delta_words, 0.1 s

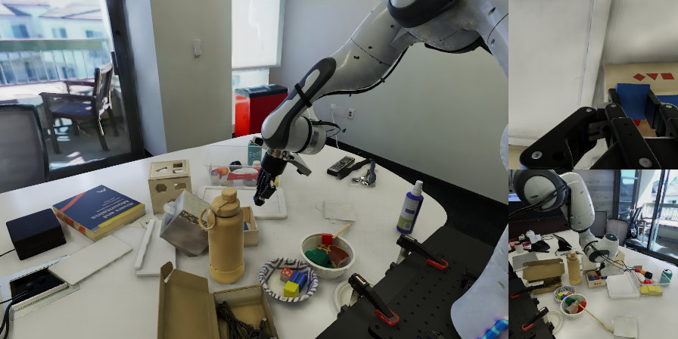R 30 534 829, -32 95 -6, 16 -1 -99, 28. Camera 634, 1 46 89, 100 -3 0

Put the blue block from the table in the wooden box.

R left 36 up 11 near 24 ccw 2 tipleft 2 close 28
